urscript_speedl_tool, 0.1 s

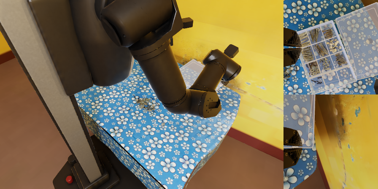R 454 620 741, 56 74 38, 56 0 -83, 2. L 127 504 756, 17 99 3, 22 -1 -98, 0. Camera 697, 0 69 72, 100 0 0

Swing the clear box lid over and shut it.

speedl(in_tool([0.024, -0.001, -0.071, 0.00, 0.55, 0.00]), a=5) # right
rq_move(255) # right
speedl(in_tool([-0.006, 0.020, 0.003, -0.08, -0.03, -0.04]), a=5) # left
rq_move(255) # left
